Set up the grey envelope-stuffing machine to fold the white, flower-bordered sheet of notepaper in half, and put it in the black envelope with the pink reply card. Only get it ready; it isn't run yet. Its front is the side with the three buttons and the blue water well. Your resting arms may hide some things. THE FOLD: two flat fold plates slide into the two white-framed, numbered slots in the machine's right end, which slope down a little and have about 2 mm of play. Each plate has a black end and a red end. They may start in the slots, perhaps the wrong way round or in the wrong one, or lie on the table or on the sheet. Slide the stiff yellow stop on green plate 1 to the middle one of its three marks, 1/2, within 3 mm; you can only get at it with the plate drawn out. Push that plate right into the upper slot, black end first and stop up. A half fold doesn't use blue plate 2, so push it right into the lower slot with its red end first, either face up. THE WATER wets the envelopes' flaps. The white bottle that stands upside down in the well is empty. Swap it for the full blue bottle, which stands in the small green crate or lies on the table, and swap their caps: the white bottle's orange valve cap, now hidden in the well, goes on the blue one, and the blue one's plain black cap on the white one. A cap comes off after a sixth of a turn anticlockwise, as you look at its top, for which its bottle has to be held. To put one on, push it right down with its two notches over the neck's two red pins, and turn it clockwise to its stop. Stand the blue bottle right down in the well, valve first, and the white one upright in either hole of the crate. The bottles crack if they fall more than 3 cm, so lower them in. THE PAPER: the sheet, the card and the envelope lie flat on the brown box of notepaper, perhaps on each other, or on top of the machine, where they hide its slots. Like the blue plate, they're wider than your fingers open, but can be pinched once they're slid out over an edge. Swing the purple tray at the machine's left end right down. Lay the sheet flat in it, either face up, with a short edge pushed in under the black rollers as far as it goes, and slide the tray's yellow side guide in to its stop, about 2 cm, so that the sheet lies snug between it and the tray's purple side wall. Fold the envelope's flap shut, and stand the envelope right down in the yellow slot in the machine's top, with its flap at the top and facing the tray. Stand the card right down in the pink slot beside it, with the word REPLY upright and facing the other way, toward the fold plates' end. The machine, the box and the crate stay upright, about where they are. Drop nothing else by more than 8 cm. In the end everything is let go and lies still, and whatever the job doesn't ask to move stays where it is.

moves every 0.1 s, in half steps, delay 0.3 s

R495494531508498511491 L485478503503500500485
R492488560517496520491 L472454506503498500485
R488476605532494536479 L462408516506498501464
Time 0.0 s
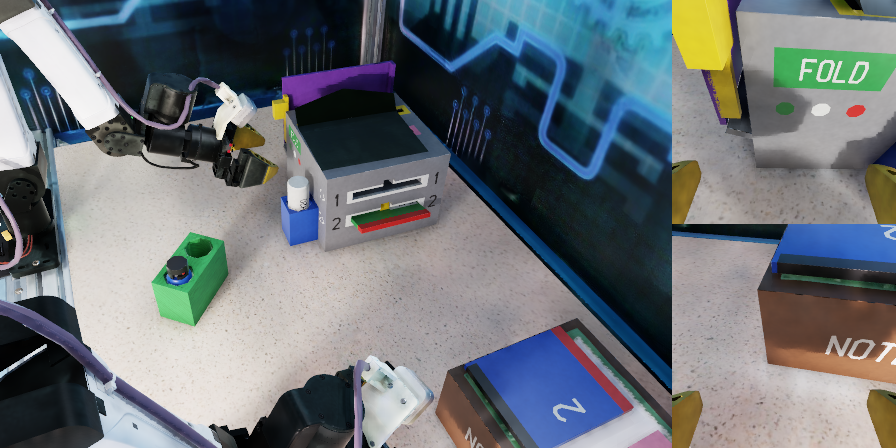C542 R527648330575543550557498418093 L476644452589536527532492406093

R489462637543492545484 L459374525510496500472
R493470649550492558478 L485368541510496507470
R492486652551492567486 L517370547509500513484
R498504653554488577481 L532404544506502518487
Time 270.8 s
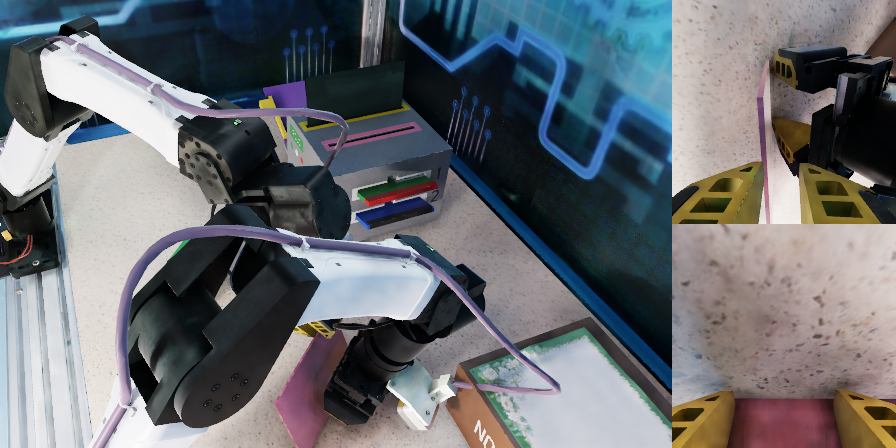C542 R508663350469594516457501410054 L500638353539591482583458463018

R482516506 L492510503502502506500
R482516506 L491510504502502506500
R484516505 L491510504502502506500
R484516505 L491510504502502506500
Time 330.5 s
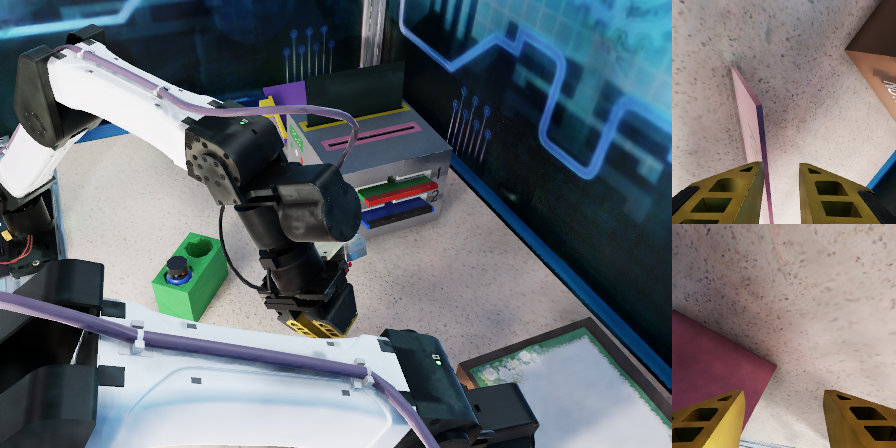C542 R506643314489592538508539408040 L504637350541589479580454461018

R459450542526416379500 L489508505502500506500
R451454555522420377500 L489508505502500506500
R455456560519430387500 L489508505502500506500
R465454560517440398500 L489508505502500506500
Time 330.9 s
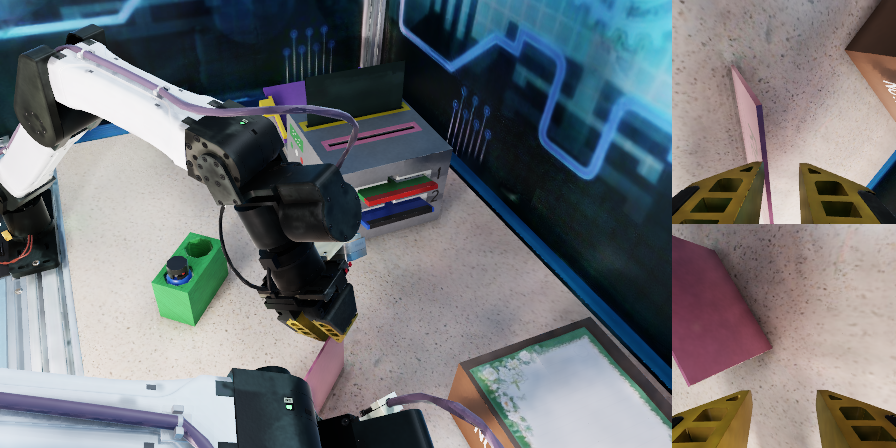C542 R495641314512585551559535428034 L504637350541589479580454461018

R498460551514462428500 L489508505502500506500
R518470544512480452500 L488508504502500506500
R534474540511492467500 L488508504502500506500
R536484536509498476500 L489508505502500506500
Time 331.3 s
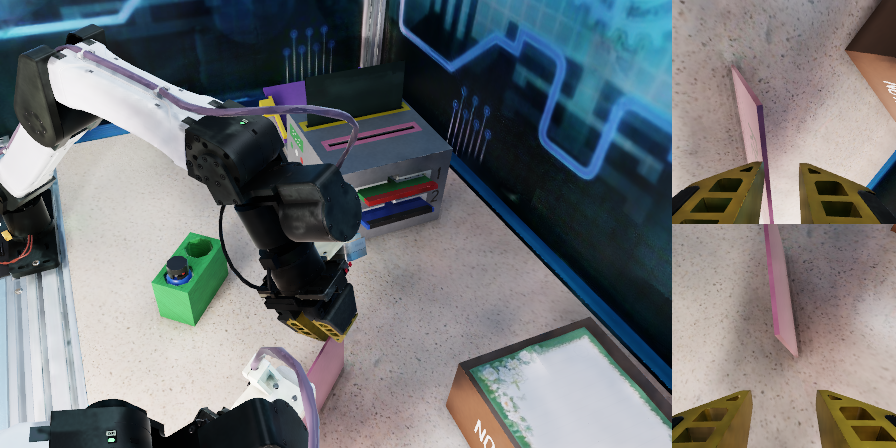C542 R485641321528573563588506454034 L504637350541589479580454461018

R535488531507502480500 L489508505502500506500
R535486531509504481500 L488508504502500506500
R535486531509506481500 L488508504502500506500
R535484531510506480500 L489508505502500506500
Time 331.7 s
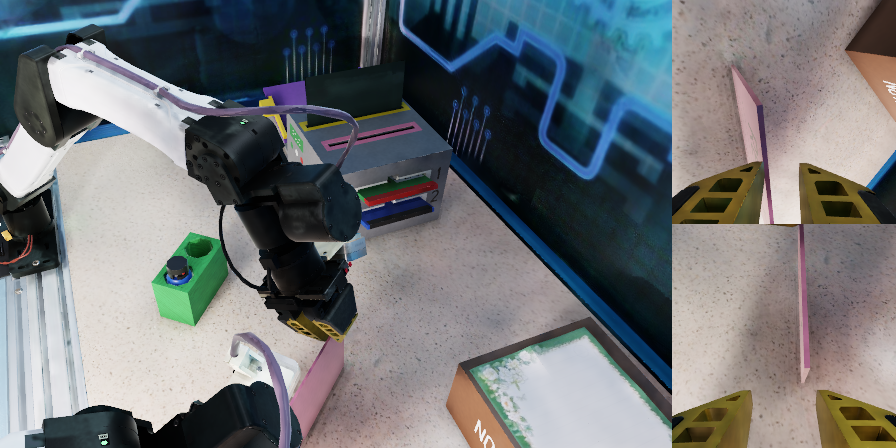C542 R486643326528571565591502459034 L504637350541589479580454461018

R536484533509506481500 L489508505502500506500
R536484533509506481500 L488508504502500506500
R533476525510506483500 L489508505502500506500
R530470518511506482500 L488508504502500506500
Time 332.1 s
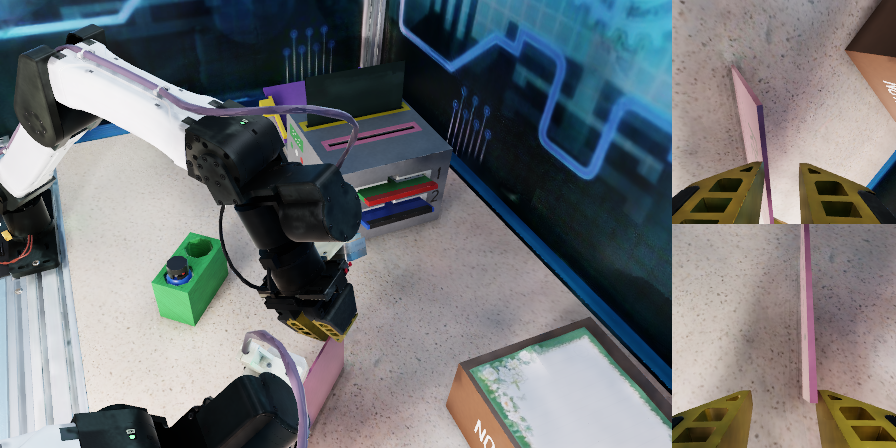C542 R488647329528571565591501460034 L504637350541589479580454461018

R527464513511506482500 L488508504502500506500
R523466511510506483500 L488508504502500506500
R519468509509506486466 L489508505502500506500
R516470508508506487466 L489508505502500506500
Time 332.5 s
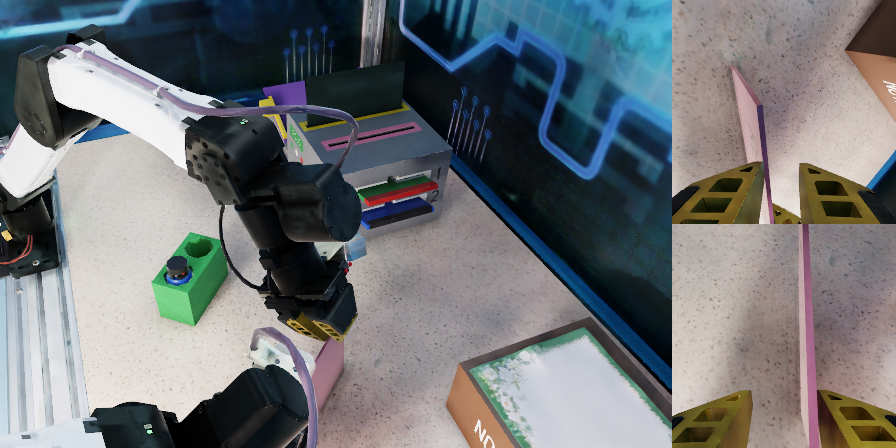C542 R490648331529570565591500459034 L504637350541589479580454461018

R513472508506504488486 L488508504502500506500
R501474512508498491500 L490506503
R502480509507498492500 L502488496
R506482505506500495500 L510470493494500492500
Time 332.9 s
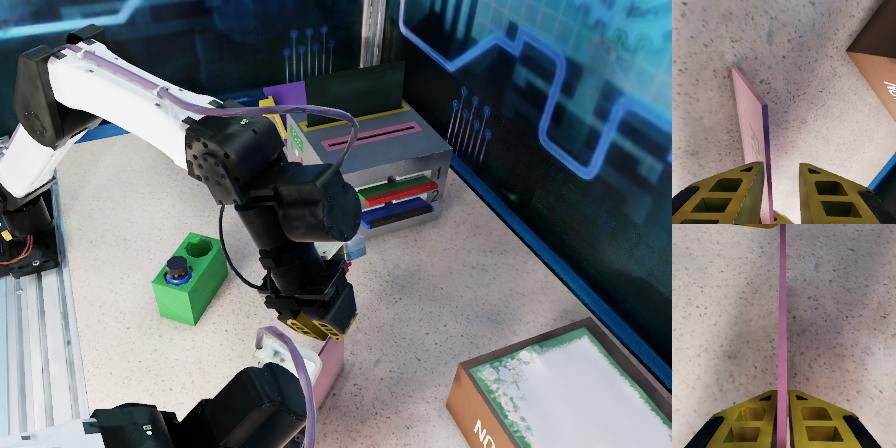C542 R492647331534569564590497456002 L502639351537591481582458460018

R509484506505500496499 L511468492494500492500
R509484506505500496499 L510470493494500492500
R509486506504500495499 L510470493494500492500
R508488504 L508472491495500494500
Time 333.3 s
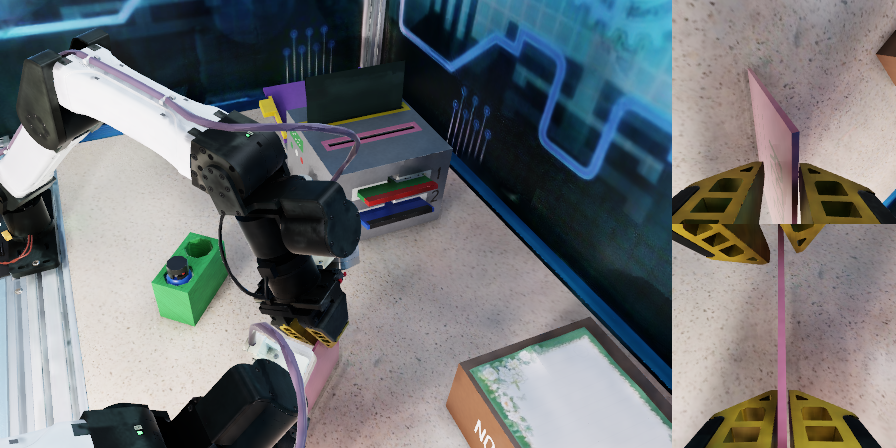C542 R491646332533568565590497457002 L501642352535592483583461459018

R508488504 L508472494495500494500
R504492502 L506476495496500495500
L503488498
L502488499
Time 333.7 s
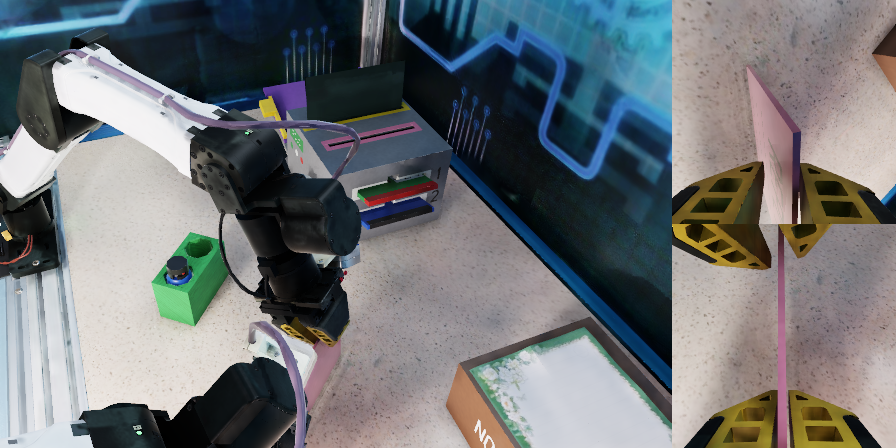C542 R492645332535565567590495457002 L501640351536592482582460460018

L502490499
L502492499
R498504497 L502492499
R498504497 L500494500
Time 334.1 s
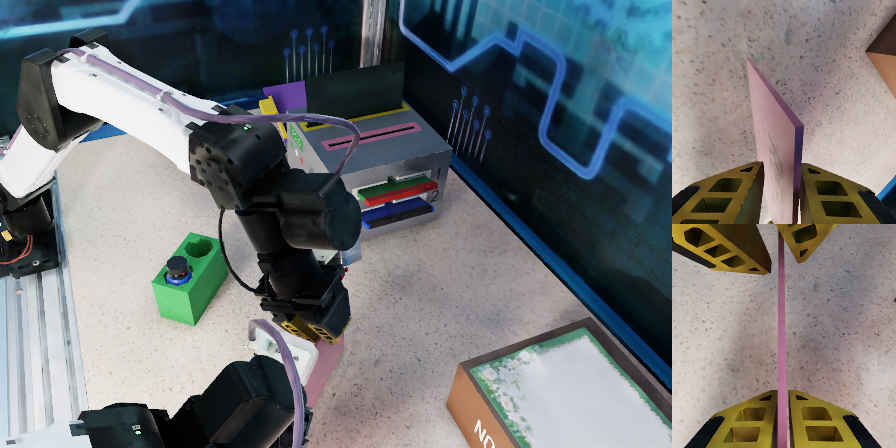C542 R492644333536565567590495457002 L502639351536591481582459460018

R498506497 L500494500
R496506498 L500496500
R496506498 L500496500
R496506498 L501496502
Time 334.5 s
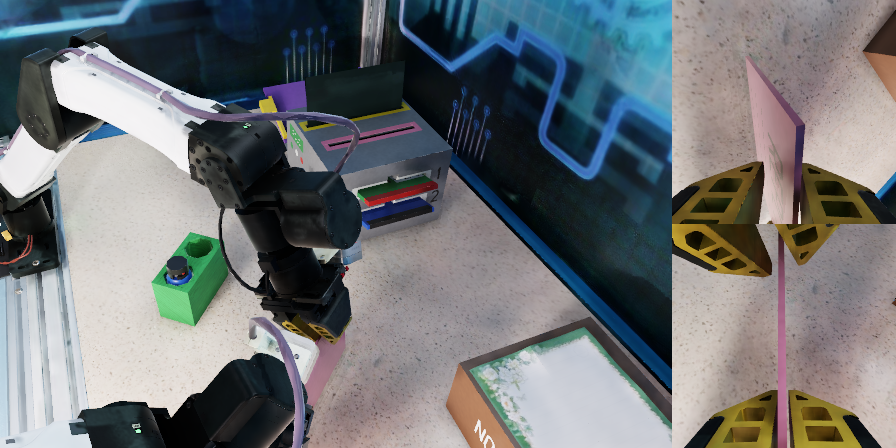C542 R492644333536565567590495457002 L502639351537591481582459460018

R498506497 L500496500
R498506497 L500496500
R499504498
L501496502
